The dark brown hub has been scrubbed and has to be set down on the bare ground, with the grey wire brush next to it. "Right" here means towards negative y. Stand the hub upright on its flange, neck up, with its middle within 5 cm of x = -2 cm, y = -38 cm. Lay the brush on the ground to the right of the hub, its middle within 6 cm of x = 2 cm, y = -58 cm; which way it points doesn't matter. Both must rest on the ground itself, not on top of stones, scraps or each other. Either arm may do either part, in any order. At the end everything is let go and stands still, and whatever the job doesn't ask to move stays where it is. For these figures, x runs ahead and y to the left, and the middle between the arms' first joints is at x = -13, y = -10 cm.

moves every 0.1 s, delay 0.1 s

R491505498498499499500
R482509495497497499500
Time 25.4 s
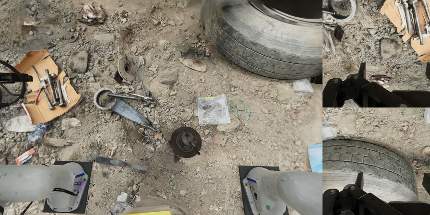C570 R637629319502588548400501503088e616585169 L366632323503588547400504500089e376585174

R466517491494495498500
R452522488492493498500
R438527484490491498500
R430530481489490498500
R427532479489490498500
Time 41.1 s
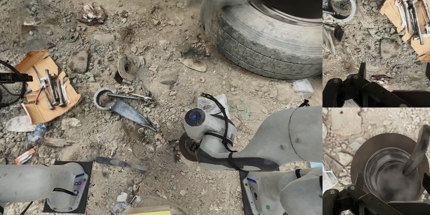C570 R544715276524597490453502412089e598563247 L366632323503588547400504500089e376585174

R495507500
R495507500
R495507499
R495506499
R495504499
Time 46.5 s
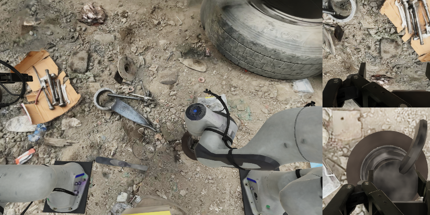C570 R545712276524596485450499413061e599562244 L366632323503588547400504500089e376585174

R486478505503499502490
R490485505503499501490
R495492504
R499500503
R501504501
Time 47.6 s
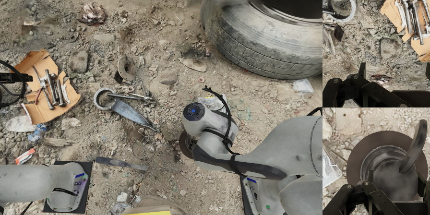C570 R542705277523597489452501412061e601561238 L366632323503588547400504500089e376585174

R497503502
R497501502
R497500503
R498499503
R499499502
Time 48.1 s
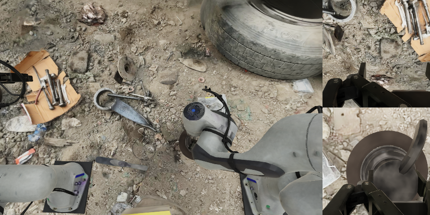C570 R541706277523597487451500413061e601561240 L366632323503588547400504500089e376585174

R500499502
hold
hold
hold
hold
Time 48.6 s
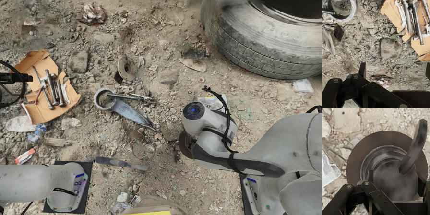C570 R541706277523597488452501413061e601561240 L366632323503588547400504500089e376585174

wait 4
R507500494500503500490
R514500488500506500490
R525500479500511500490
R536499471500516500490
R533497475502514500490
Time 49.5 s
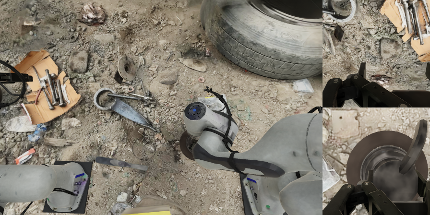C570 R543707275523596485448499415061e601561239 L366632323503588547400504500089e376585174

R538494475504515500490
R539492474505516501490
R541491470505518502490
R534491476505514501490
R534498478506513501490
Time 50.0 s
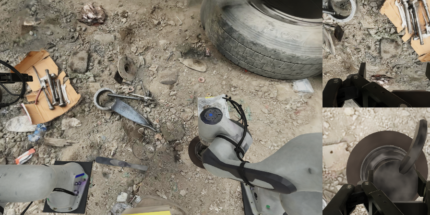C570 R555708265521596479434498425061e605559228 L366632323503588547400504500089e376585174

R531503482505514501490
R527507483504514502490
R520505489504511502490
R515508493503508502490
R509509497503507502490
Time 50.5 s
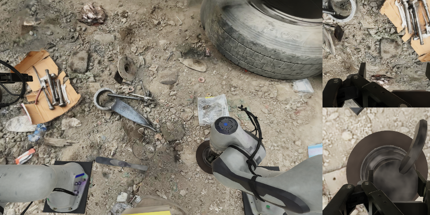C570 R564711259519596479426500433061e610559219 L366632323503588547400504500089e376585174

R506510498503506502490
R504510498502505502490
R503511496501505501490
R503513495500504501490
R502514494500504501490
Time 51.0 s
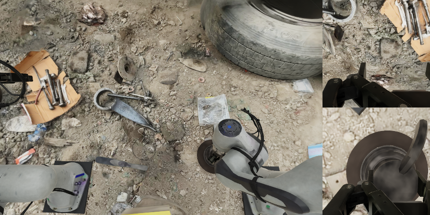C570 R565713259518597481425501434061e610559220 L366632323503588547400504500089e376585174

R502515495500504501490
R503514495500504500490
R504512496500504500490
R504509496500504500490
R505506498501503500490
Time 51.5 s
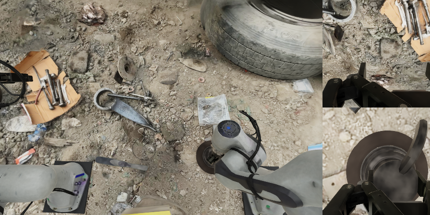C570 R565716258517597480424500435061e607559224 L366632323503588547400504500089e376585174

R505504499501503500490
R505504499501503500490
R505504499501503499490
R505503499501503499490
R505503498
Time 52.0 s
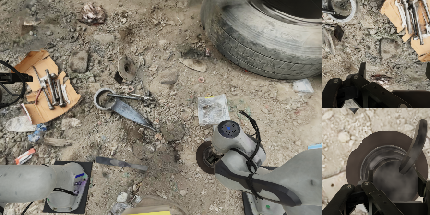C570 R565717258516597480423500436061e607559225 L366632323503588547400504500089e376585174

R505503498
R505503497
R505503497
R505503497
R503501498500500500528
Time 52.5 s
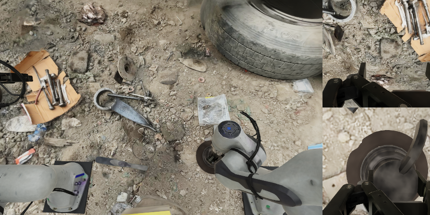C570 R565717259516597481422501437061e607559225 L366632323503588547400504500089e376585174

R502498499500500500528
R501497500499500500528
R501497500499500500523
R501497499499500499511
R502497498
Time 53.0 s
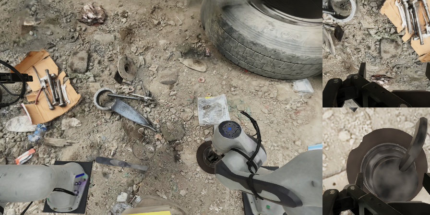C570 R564717259516597482422501437089e607559224 L366632323503588547400504500089e376585174

R501488499
R500478501
R497462505
R495450509
R491441510499503501500
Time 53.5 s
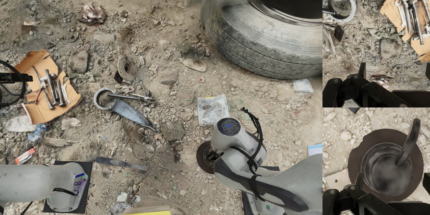C570 R563711260517597480422501438089e610560219 L366632323503588547400504500089e376585174

R488438510499507501500
R480447506498514502500
R472458502496520501500
R464475497494524501500
R458489495492526501500
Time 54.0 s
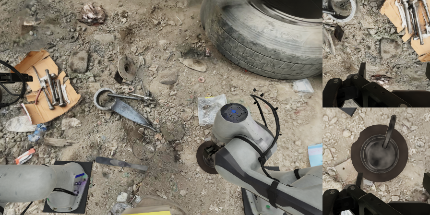C570 R556691264513597479414501450089e618562205 L366632323503588547400504500089e376585174

R454499494491527501500
R450507492490527501500
R447512491489527501470
R445515492490527501470
R444516493490528501470
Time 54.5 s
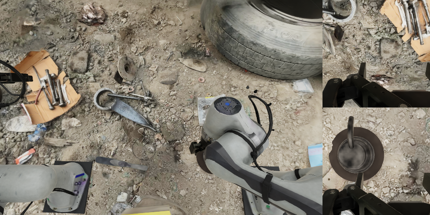C570 R541687262503596473402498481081e615561210 L366632323503588547400504500089e376585174

R444516493490528501485
R444515493490528502500
R444514493490527502500
R444514494490527502500
R444514494490528501500
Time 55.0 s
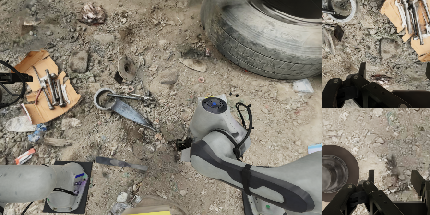C570 R523689260491594469401496516059e608560220 L366632323503588547400504500089e376585174

R444514493490528501500
R444515493490528501500
R444515492490528502500
R444515492491528502500
R444515491491528502500
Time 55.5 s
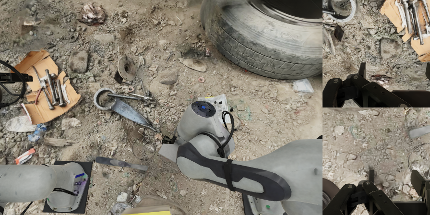C570 R505690258478592469413496549059e602560230 L366632323503588547400504500089e376585174

R444515490490528502500
R444516489490528502500
R445517490490528502500
R445518490490528501500
R445518490490527501500
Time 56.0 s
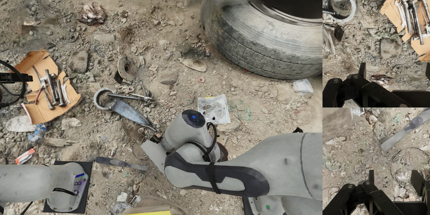C570 R487691256465590474436497576059e596562239 L366632323503588547400504500089e376585174

R445519491491527501500
R447521494492527500500
R448524496492527500500
R449527497492527499500
R450533498493527499500
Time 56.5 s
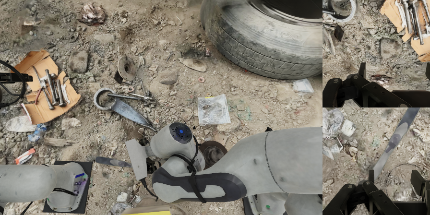C570 R469691253455587481466503594059e586567245 L366632323503588547400504500089e376585174

R451538499494527499500
R456547500494526499500
R460554500495526499500
R468558503496524499500
R474559505497522498500
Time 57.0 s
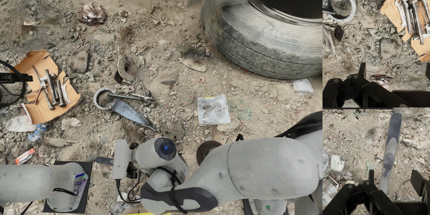C570 R453697251449585491500511599059e573574244 L366632323503588547400504500089e376585174

R484549506498514498500
R491538507499508498500
R497529508500504498500
R501524509500503498500
R502523507500502498500
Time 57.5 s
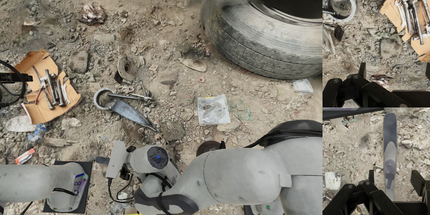C570 R447705251448585495514514598059e564580242 L366632323503588547400504500089e376585174

R502522504
R501517501
R499510500
R499503499
R499497499
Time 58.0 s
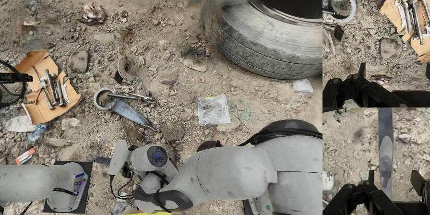C570 R448711252449586496516514598059e561583243 L366632323503588547400504500089e376585174

R500495500
R501496500
R503497501
R504497500
R504497500
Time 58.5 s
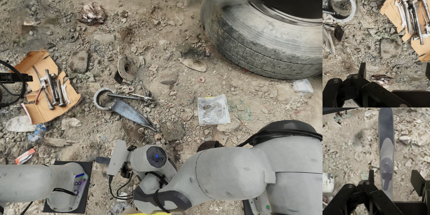C570 R447711252449586496516514598059e560584243 L366632323503588547400504500089e376585174

R491513500
R478528500
R470540499
R465549499
R468549499
